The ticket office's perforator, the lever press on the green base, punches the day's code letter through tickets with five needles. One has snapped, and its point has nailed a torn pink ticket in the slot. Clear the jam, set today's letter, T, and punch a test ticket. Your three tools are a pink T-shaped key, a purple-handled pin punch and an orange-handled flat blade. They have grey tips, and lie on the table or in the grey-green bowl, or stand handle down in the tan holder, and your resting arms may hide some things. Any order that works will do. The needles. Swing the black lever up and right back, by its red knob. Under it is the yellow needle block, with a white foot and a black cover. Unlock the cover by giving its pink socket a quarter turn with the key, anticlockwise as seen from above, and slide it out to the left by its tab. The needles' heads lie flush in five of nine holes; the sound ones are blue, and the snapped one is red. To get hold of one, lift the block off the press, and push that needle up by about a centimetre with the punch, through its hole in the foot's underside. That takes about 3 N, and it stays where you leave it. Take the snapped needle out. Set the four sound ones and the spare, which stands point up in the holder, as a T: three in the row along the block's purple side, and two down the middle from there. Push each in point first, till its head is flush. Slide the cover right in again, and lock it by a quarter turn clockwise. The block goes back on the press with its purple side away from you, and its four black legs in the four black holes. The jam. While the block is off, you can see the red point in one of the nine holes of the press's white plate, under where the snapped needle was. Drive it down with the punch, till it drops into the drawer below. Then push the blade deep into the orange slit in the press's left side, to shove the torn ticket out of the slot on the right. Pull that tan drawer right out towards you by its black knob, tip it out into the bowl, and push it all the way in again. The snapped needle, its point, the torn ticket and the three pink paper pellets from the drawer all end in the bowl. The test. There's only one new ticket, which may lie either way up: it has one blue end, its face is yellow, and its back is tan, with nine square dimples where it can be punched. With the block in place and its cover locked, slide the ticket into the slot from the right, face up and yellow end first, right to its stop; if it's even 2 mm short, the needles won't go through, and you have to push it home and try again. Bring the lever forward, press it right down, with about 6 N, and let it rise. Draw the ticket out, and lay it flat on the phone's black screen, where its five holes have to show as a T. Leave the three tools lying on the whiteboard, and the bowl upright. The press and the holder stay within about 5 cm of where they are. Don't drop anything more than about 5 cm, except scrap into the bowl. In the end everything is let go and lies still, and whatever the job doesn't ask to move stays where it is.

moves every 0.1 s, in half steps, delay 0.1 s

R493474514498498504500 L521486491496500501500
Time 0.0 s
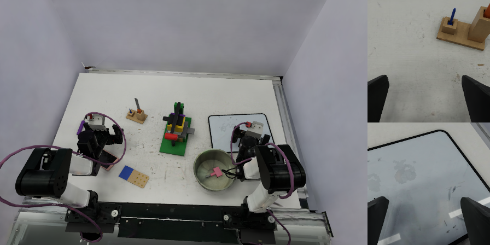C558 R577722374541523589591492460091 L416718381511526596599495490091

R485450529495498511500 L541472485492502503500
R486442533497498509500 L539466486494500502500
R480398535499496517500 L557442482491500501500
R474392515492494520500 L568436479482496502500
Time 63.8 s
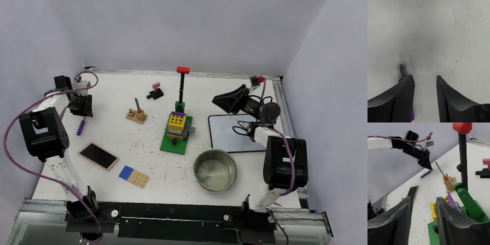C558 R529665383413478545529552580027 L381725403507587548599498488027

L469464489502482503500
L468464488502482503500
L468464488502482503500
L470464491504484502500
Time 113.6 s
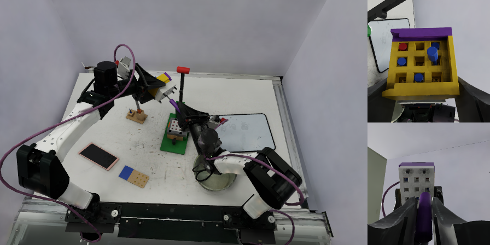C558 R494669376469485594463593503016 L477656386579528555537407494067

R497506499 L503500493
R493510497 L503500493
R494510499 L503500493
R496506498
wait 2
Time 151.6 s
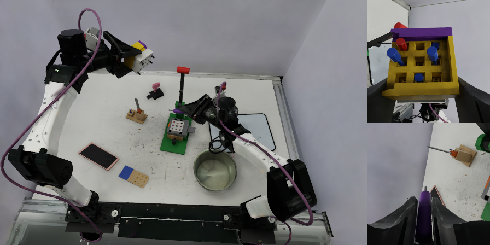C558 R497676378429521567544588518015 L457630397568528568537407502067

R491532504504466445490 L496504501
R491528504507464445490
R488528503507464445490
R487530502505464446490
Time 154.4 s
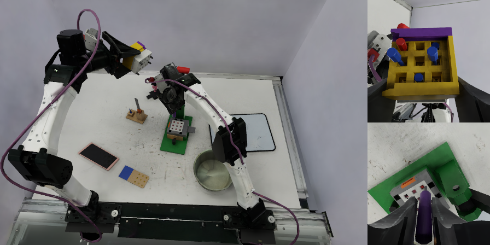C558 R486701393467588534569498573016 L457630397567528569537407502067

R495478492
R495474492
R495476489
R498476489
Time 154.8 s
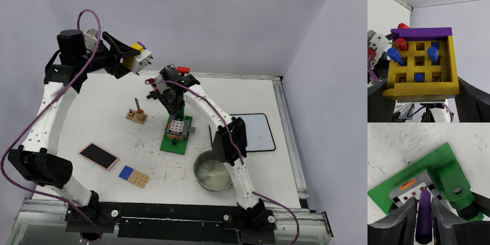C558 R486702393467588534568498573016 L457631397567529568537407502067

R499476491
R503478493
R504486495
R505494497
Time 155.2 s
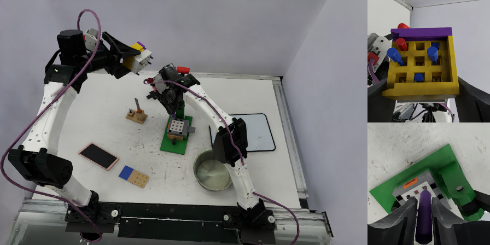C558 R485699393466587535567497574016 L457631397567529568537407502067

R503502498
R502504499
hold
hold
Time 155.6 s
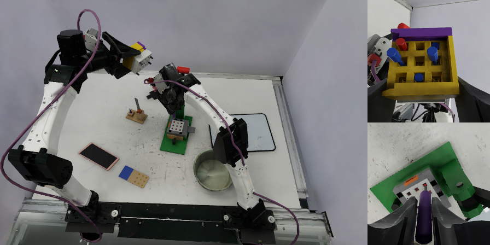C558 R486699392466588535567497574016 L457631397567529568537407502067

hold
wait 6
R499504503
R498504501
R507510503493502500490
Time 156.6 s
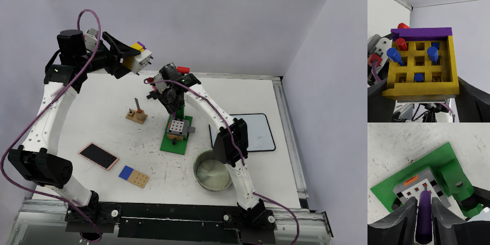C558 R485698392466587535567497574016 L457631397567529568537407502067

R514516503490502499490
R516520502489502498490
R508534495488502496490
R504540492488500496490
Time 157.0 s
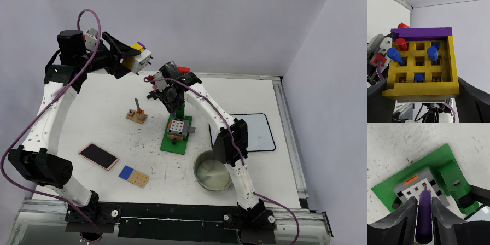C558 R486697392466587535567497574016 L457631397567529568537407502067

R500540493489500498490
R498542494490500499490
R497546492490500499490
R497548492490500499490
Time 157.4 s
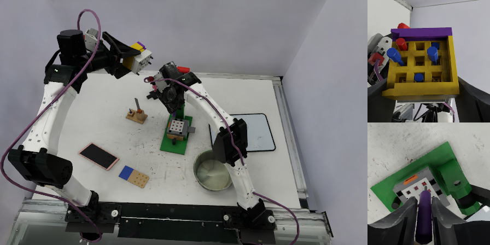C558 R486697392466588535567497574016 L457631397567529568537407502067

R498542494492500498490
R497532495493500500490
R496528498494500502490
R498528497493500500490
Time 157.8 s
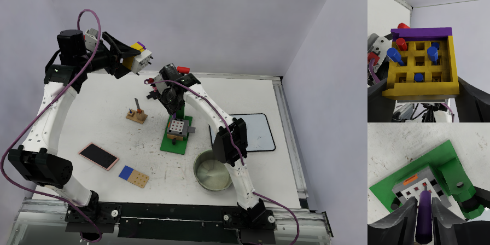C558 R486700392467588533567497574016 L457631397567529568537407502067

R497528495493500500490
R499528496493502500490
R499526496494502499490
R499518498
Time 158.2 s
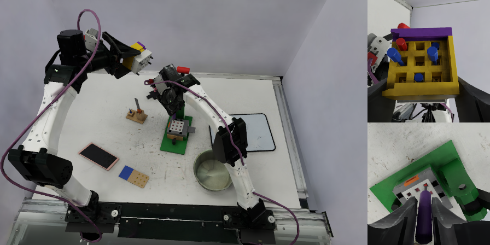C558 R486702391467589532567499574016 L457631397567529568537407502067

R498508501
hold
hold
R500496500
